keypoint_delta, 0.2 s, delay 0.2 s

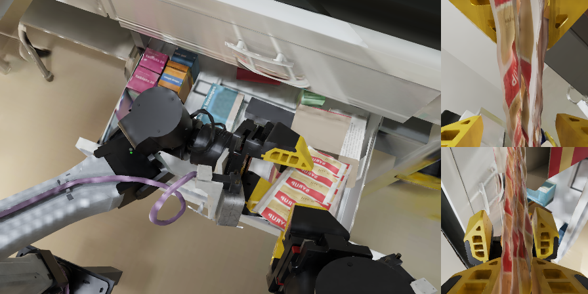R 82 414 45, -5 65 75, -25 72 -64, 18. L 93 455 97, 91 -7 -42, -23 75 -63, 57. Camera 806, 0 95 30, 100 0 0

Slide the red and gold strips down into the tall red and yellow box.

R499490504498506494502496502 L460512519490528478508480521
